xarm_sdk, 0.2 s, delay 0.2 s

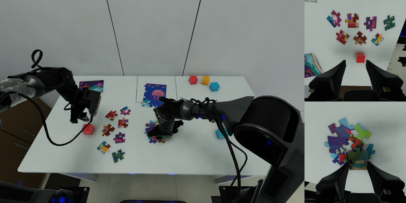R 248 -54 25, -2 -1 -100, 36 -93 1, 51. L 310 288 127, -1 0 -100, -100 -2 1, 56. Camera 9 0 617, 60 1 -80, 0 -100 -1
right.set_servo_cartesian([248.0, -54.5, 24.6, 179.7, 1.4, 21.1])
right.set_gripper_position(432)
left.set_servo_cartesian([310.4, 287.6, 127.2, 179.3, -0.1, -88.9])
left.set_gripper_position(480)

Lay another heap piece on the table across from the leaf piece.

right.set_servo_cartesian([227.1, -109.9, 35.8, 180.1, -0.1, 22.5])
right.set_gripper_position(387)
left.set_servo_cartesian([310.3, 287.5, 127.0, 179.3, -0.1, -88.9])
left.set_gripper_position(476)
